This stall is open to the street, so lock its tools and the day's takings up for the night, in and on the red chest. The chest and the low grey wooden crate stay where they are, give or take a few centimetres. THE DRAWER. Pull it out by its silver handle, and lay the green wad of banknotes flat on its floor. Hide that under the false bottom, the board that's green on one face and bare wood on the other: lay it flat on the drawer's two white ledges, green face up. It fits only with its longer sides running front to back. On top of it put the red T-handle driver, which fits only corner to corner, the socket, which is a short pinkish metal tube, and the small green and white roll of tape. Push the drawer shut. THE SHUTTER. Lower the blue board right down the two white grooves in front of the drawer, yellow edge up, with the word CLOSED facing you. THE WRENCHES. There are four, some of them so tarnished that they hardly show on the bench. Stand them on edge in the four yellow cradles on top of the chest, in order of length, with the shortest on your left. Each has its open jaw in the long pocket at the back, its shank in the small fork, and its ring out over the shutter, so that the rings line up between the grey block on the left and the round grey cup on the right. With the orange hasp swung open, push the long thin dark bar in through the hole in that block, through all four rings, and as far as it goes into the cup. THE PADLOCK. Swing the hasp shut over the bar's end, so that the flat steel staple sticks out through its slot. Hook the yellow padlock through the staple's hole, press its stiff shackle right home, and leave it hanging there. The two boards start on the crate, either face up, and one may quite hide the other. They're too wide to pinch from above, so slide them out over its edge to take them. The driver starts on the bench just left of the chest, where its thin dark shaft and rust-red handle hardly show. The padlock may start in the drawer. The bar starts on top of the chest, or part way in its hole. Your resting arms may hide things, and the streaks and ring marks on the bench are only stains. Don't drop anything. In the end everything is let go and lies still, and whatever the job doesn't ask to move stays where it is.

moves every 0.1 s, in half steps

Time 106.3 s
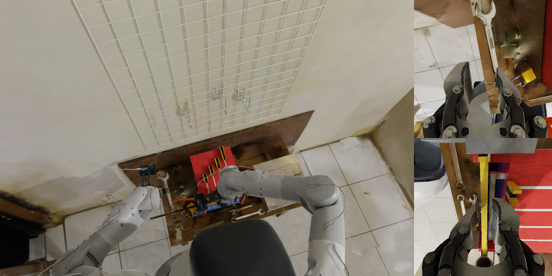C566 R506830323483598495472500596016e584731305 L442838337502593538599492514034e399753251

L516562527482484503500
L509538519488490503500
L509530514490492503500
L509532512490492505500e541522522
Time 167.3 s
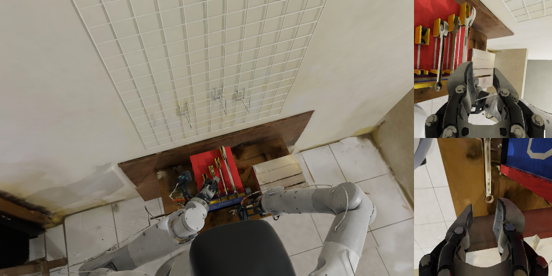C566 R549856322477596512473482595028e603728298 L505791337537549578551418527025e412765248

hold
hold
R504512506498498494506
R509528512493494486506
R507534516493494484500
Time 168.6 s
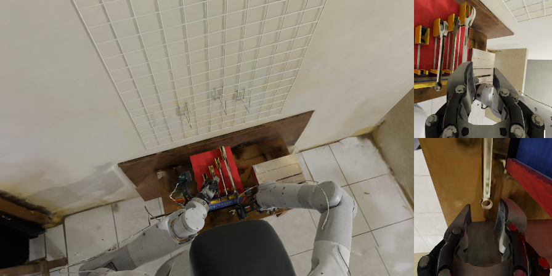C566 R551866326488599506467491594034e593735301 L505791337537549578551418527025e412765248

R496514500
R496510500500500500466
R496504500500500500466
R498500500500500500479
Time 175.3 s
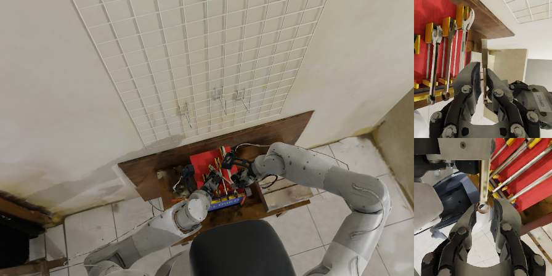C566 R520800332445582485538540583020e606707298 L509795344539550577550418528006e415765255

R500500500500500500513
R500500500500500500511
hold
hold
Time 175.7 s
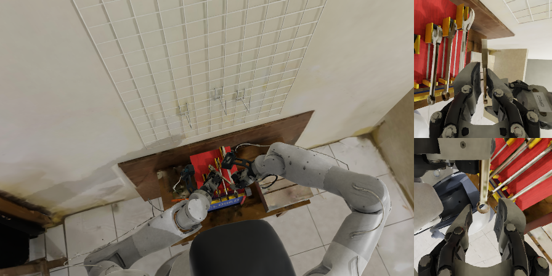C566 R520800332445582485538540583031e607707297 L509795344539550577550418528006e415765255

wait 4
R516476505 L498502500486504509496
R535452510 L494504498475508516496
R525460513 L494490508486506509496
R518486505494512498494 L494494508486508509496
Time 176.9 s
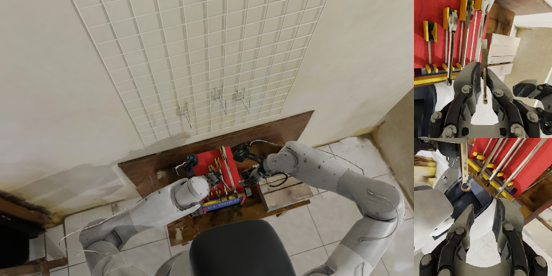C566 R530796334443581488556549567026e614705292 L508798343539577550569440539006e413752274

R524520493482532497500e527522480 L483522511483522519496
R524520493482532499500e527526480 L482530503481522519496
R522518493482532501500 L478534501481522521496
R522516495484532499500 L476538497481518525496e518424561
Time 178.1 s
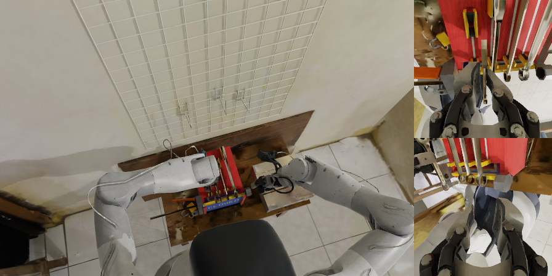C566 R542806332441581498581559509026e625713282 L501816336511599506595488529006e429719302

R506504498494510500500 L488512497495502510496e533468516
R508506500494512498500 L486512501497502512496
R506506498494510500500 L486512499495502512496
R508508498494510500500 L490512497495502512496e537478510
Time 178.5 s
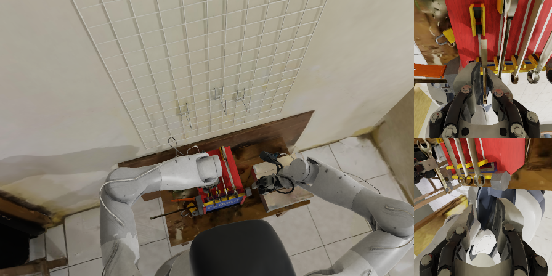C566 R544807332441581499581559500026e625714281 L499819334504600501596496527006e435715304

R508508498494510500500 L490510499497502510496e541472512
R504504500498506500500 L488504507500502508496
L490502509
L496500504
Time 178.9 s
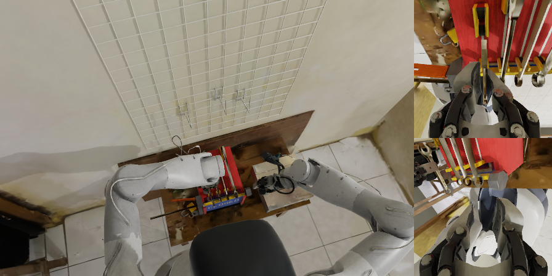C566 R544807332441581499581559496026e626714281 L498820334500600500597500526006e439712305

L496500502
L496500502
L496500502
L496500502
L496500502
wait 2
L495508514
L491514523500498500496
L495512518
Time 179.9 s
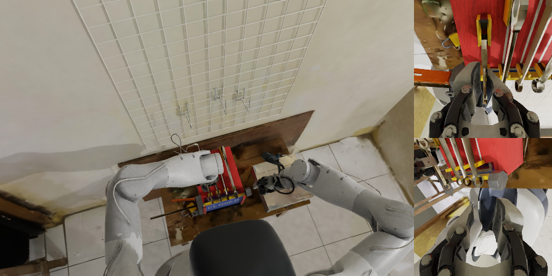C566 R544808332441581499581559496026e626714281 L497821337499600501596500527006e441712306

L498516508e526486504
L502518506e530482504
L493514512
L496508508
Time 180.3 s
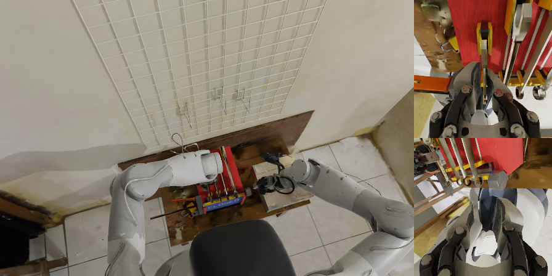C566 R544808332441581499581559496026e626714281 L496824339499600501596501528006e445710306

L502510500
L504514498e522492501
L502516498e526490502
L496512504
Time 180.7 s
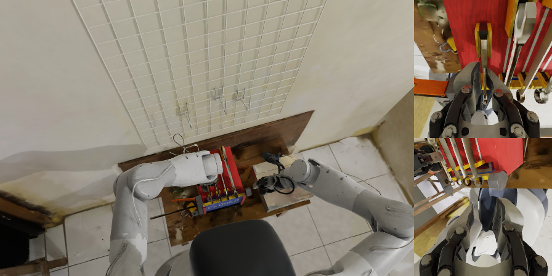C566 R544808332441581499581559496026e626714281 L497826338500600500596500527006e447710306

L498508504
L500504500
hold
hold
L500504496
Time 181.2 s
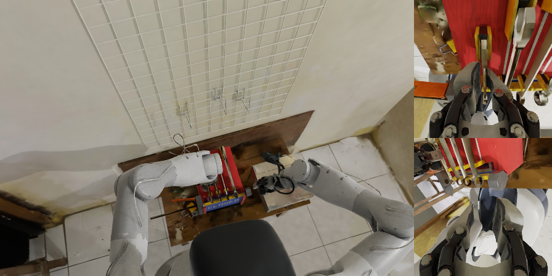C566 R544808332441581499581559496026e626714281 L497827339500600501596500527006e448710306

L502504494
L502504494500500500514
L502502494498500500510
L502502494498500498506
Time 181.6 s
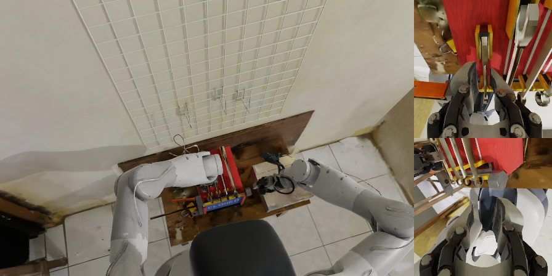C566 R544808332441581499581559496026e626714281 L497827338499600500596500527015e448710306

hold
Le506494500
Le508494500
hold
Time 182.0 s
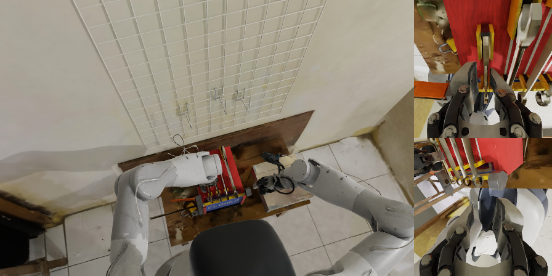C566 R544808332441581499581559496026e626714281 L496827338500600500596500528015e448709306

hold
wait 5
L498468500
L498438500
L482444497510512497512
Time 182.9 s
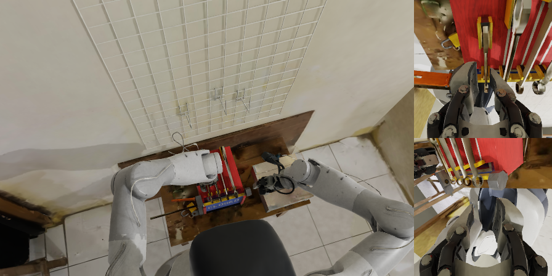C566 R544808332441581499581559496026e626714281 L496820338501600502597499526017e446704306

L467466486516522493512
L452486469514528491507
L448490469515530491500e439458486
L446494467515530491500e439464484
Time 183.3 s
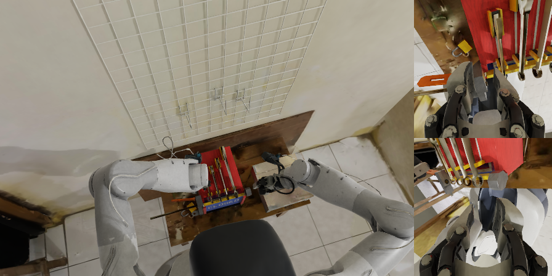C566 R544808332441581499581559496026e626714281 L488817333509599513599490504026e434696304

L446494467515530491500
L444496467515528491500
L446498467515528491500
L446500467515528491500
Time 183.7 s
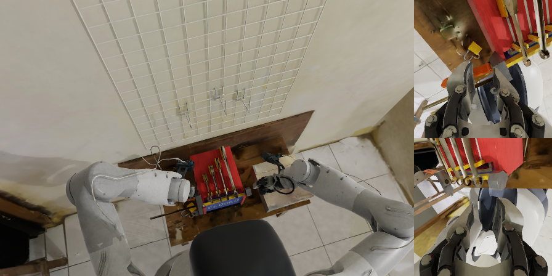C566 R544808332441581499581559496026e626714281 L480816328519596522597485483026e424691301

L444502467515528491500
L444504467515528491500e440496470
L444504467516528493500e440500468
L444506469515528491500
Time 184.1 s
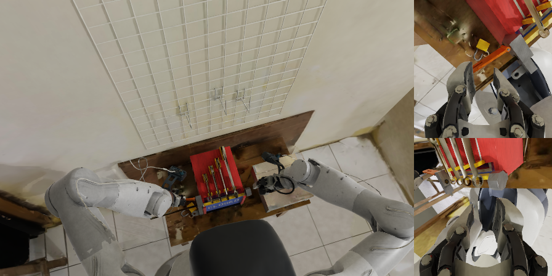C566 R544808332441581499581559496026e626714281 L469816322533590529588482456026e412689294

L446508469515528491500
L442510469515526491500
L444510467515528491500
L440514470516528493500
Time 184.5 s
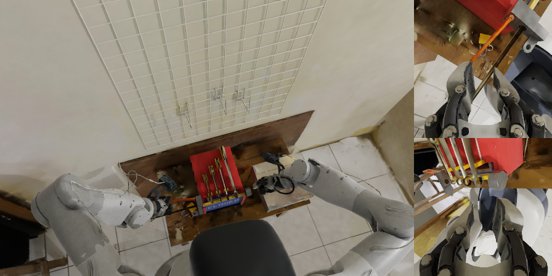C566 R544808332441581499581559496026e626714281 L460817315547583531574482435026e405690290

L440516473518526493500
L440518473518526493500e462524474
L440520470516528493500e464528474
L440520473515526491500
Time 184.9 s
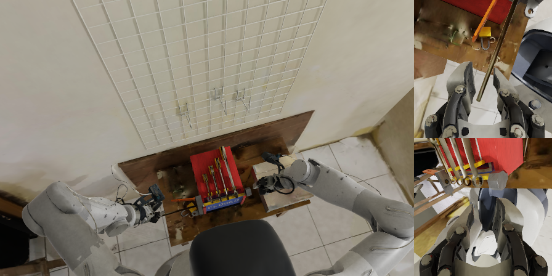C566 R544808332441581499581559496026e626714281 L451819310558576530559487420026e400693286

L440522473515528491500
L444522473516526493500
L451520477514520495500
L461518482510516497500
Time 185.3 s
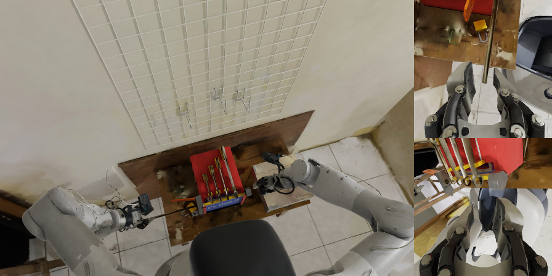C566 R544808332441581499581559496026e626714281 L441823305569568525540493409026e397700284

L473512492506508500500
L480510493506508500500
L481508491506510498500
L479510491506508498500
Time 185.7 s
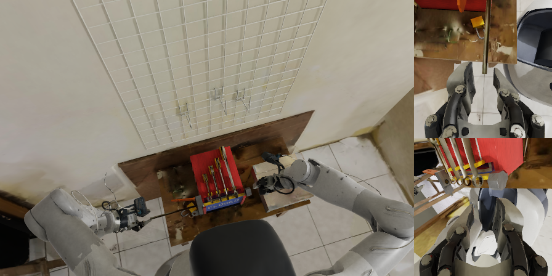C566 R544808332441581499581559496026e626714281 L438824303571566523534496406026e397703284

L482510493506506498500
L484508493504506500500
L484508495504508500500
L484506495506508498500e491514490
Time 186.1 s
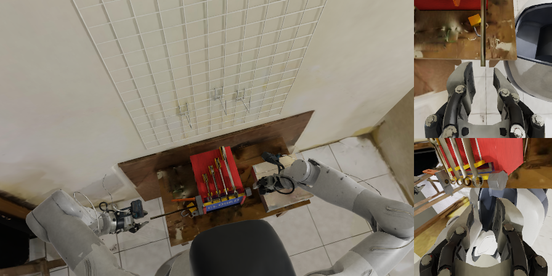C566 R544808332441581499581559496026e626714281 L435825301574564521528499404026e396706283

L488506497504504500500e491512490
L492504500
hold
L496502502
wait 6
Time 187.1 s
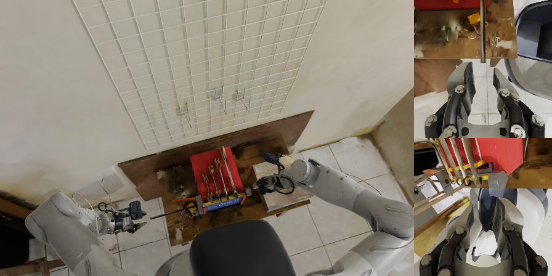C566 R545808332441581499581559496026e626714281 L434826301574564521528500404026e396707283

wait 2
L512508503
L520516507500502500500
L524516507
L520514507
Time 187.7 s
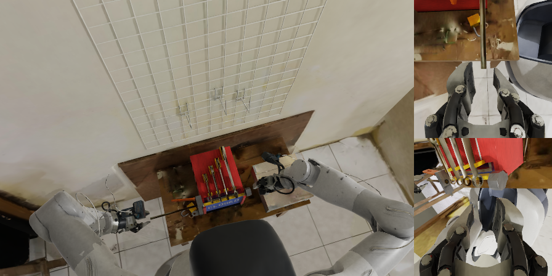C566 R545808332441581499581559496026e626714281 L437829302574564521527500404026e397709284

L514508503
L512506503
L512508503
L514510503
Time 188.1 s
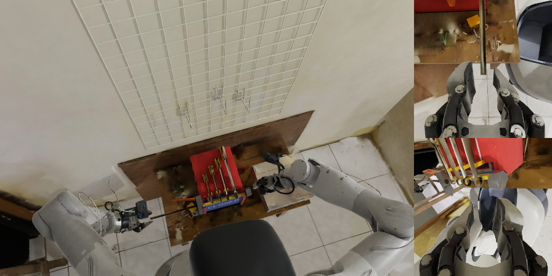C566 R545808332441581499581559496026e626714281 L439830303574564521527500404026e398711285

L514510503
L512508505
L508504504500502498495
L504502502500502498495
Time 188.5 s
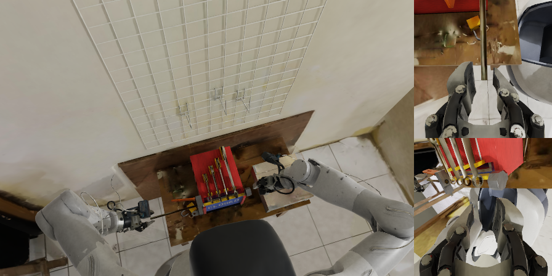C566 R545808332441581499581559496026e626714281 L440832304574564521527500404023e399712285

L502500500500500500490
L504500498500500500490
L504498498500500498491
L502498500500500498493
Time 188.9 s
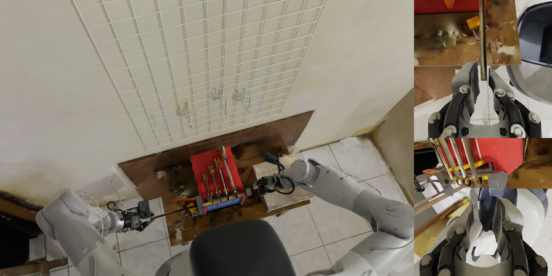C566 R545808332441581499581559496026e626714281 L440832303575563521527500404011e399712285

L502500500500500500495
L502500500500500500495
L502500500500500500495
L502500500500500500495
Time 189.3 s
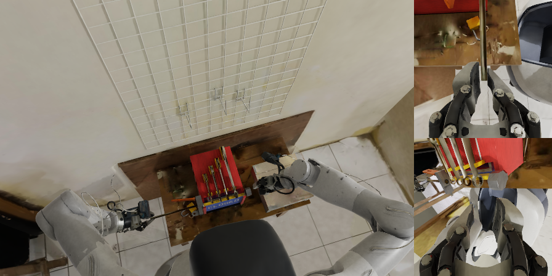C566 R545808332441581499581559496026e626714281 L440832303575563521527500404009e399712285

L502500500500500500505
hold
hold
hold
L502494500498500502500
